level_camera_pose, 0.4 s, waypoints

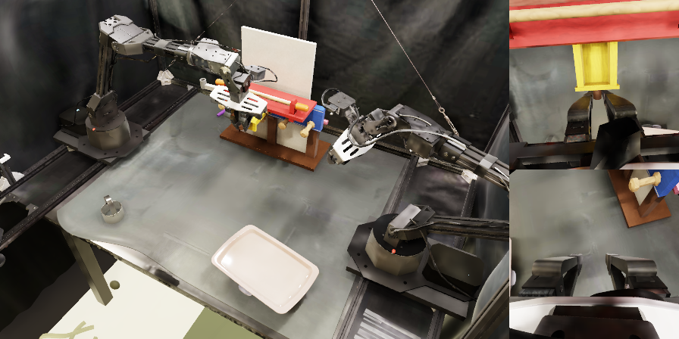R 197 641 746, -39 82 42, 71 -2 70, 29. L -33 658 888, 12 96 24, 87 2 -49, 14. Camera 855, 0 68 74, 100 0 0
R549660436461582542571498570029 L492664472512596524587502451014

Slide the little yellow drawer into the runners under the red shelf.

R549660436461581543572498570029 L494664475512596525588502452000
